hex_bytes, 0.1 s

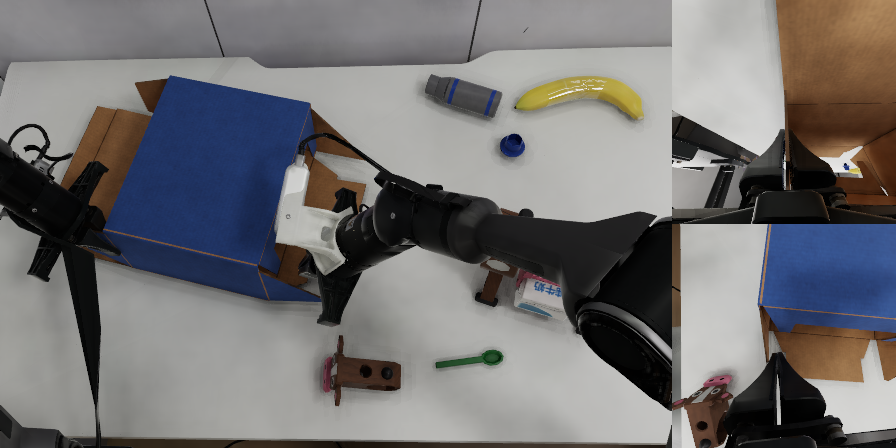R -74 758 266, -53 84 6, 13 2 99, 0. L -342 780 311, 45 87 -19, 30 5 95, 2. Camera 851, -5 92 40, 100 5 0

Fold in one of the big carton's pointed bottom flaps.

80C75A82E7FB803807FFF7F87FE7FD8028187FDFFF
